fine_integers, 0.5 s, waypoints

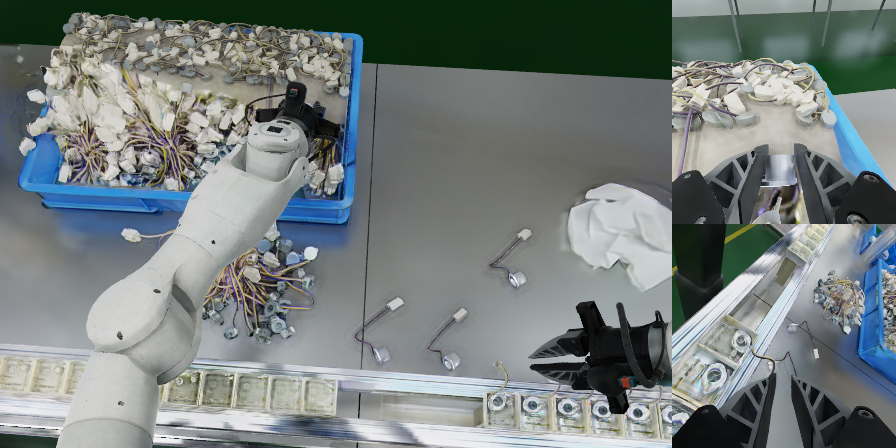R 294 -305 203, 5 69 -72, 81 39 43, 12. L 753 66 124, 82 -14 -55, -17 -99 0, 22. Camera 95 -32 1041, 42 3 -91, 7 -100 0
29421,-30538,20297,-12478,-23568,-9769,1229,75281,6638,12366,26923,-2278,14489,2229

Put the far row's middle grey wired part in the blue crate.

29365,-30527,20271,-12473,-23557,-9747,1186,75326,6487,12200,26893,-2263,14504,880
